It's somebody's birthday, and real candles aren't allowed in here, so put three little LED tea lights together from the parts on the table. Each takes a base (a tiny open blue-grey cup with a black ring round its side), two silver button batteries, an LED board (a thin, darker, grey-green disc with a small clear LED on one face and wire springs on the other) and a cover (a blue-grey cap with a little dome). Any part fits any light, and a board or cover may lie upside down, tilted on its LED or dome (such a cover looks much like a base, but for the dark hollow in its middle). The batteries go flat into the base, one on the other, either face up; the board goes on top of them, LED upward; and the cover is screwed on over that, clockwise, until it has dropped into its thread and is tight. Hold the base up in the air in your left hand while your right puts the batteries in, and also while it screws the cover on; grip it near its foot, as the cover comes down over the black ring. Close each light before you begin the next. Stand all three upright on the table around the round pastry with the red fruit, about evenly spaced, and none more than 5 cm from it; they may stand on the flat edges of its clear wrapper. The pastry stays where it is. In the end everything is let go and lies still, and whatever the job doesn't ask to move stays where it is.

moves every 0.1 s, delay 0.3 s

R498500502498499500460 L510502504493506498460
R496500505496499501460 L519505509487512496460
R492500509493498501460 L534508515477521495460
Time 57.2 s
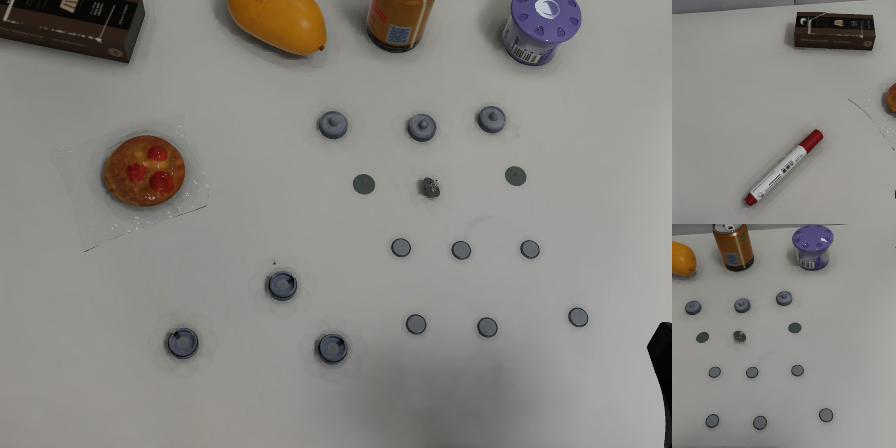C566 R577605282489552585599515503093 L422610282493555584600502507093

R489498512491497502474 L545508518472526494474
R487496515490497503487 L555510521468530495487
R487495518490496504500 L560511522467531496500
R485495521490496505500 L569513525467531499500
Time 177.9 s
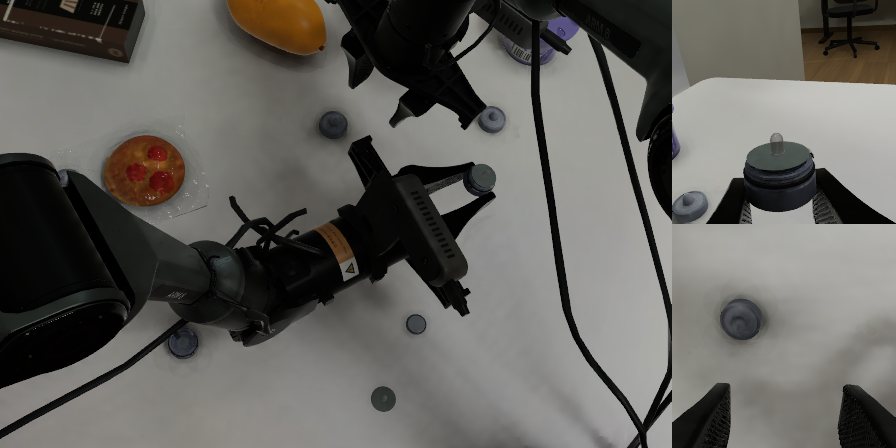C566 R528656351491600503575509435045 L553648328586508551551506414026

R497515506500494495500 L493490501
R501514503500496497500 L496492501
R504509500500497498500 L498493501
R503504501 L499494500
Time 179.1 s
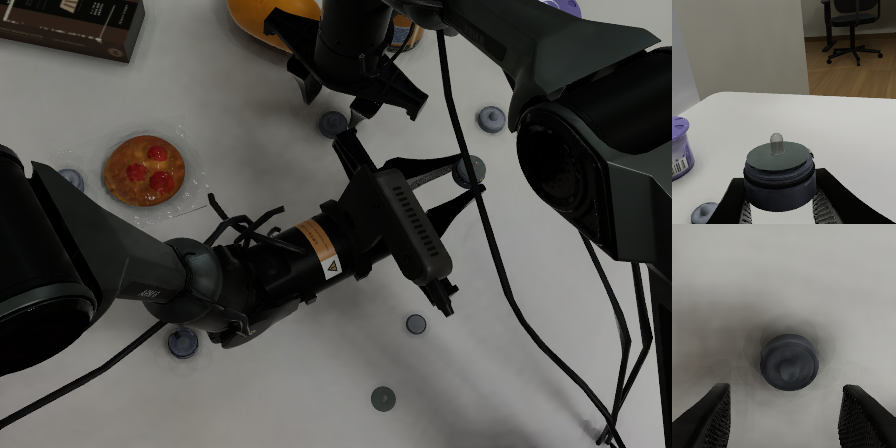C566 R523667355498600501584502446045 L550643328585506552552506415026

hold
R500506500
R500513500
R500519499
R501522499
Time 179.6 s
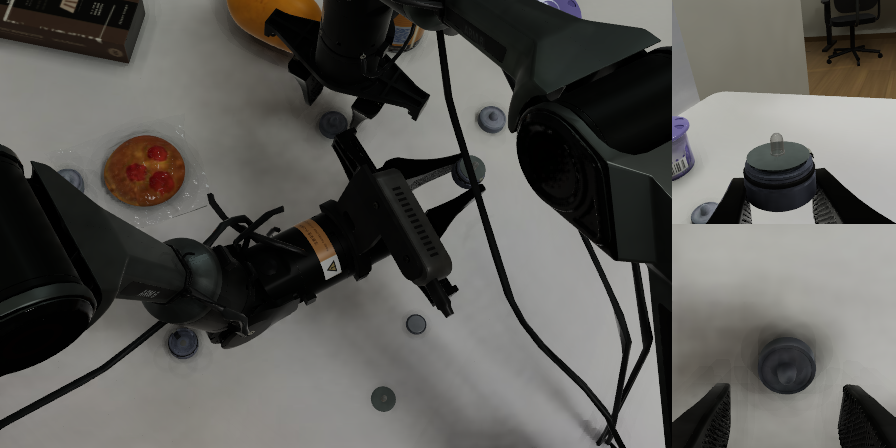C566 R523667355498600501585502447045 L550643328585506552552506415026

R501518499
R500513500
R500506500
R500503500
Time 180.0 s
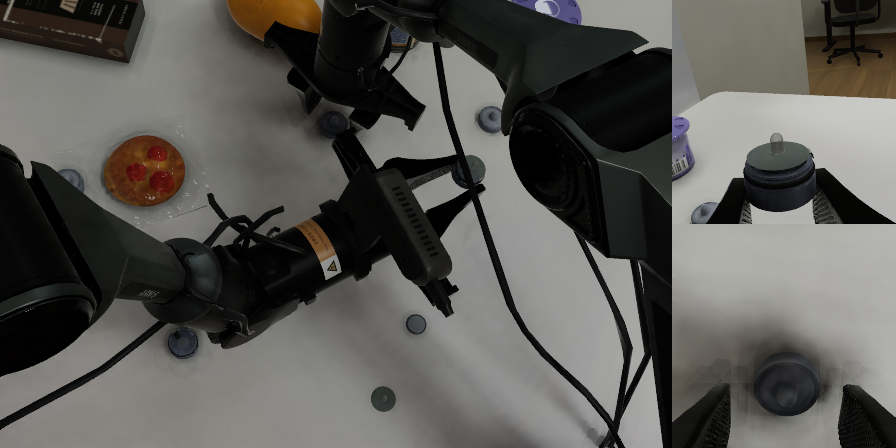C566 R523673355498600501585502447045 L549643328585506552552506415026

R500502500
hold
hold
hold
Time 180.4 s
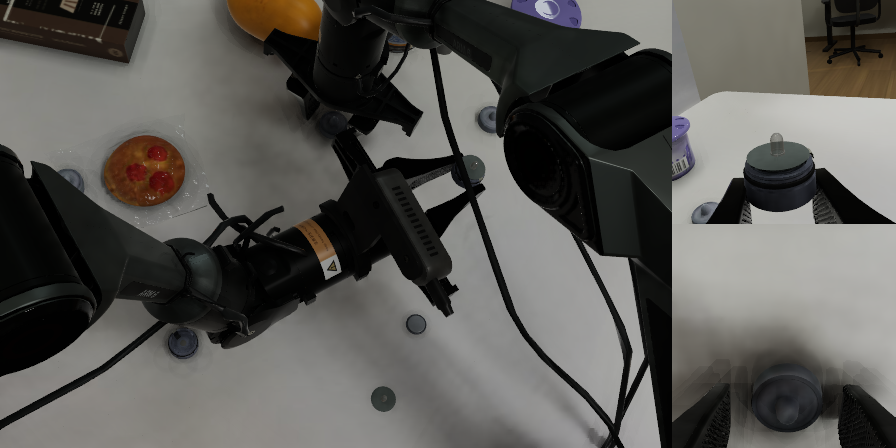C566 R523674355498600501585502447045 L549643328585506552552506415026

hold
hold
hold
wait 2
R500500500500500500472
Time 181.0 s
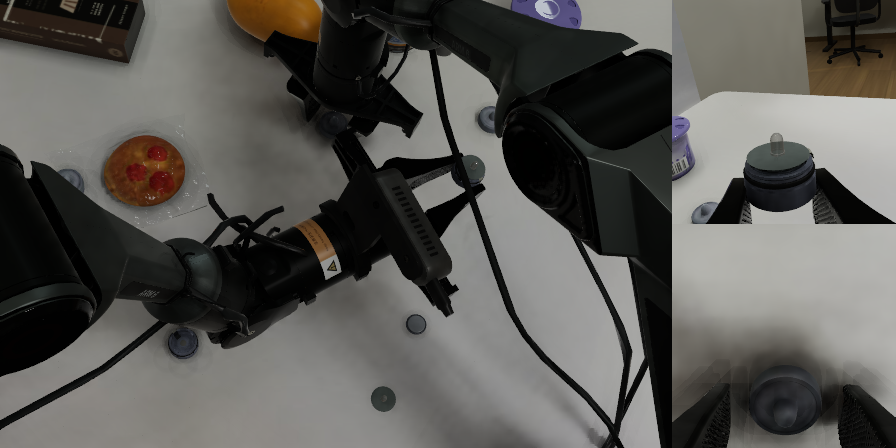C566 R523675355499600501585502447045 L549643328585506552552506415026

R500499500500500500472
R500500500500500500485
R500500500500500500489
R500493500500500500489
R500486500500500500489
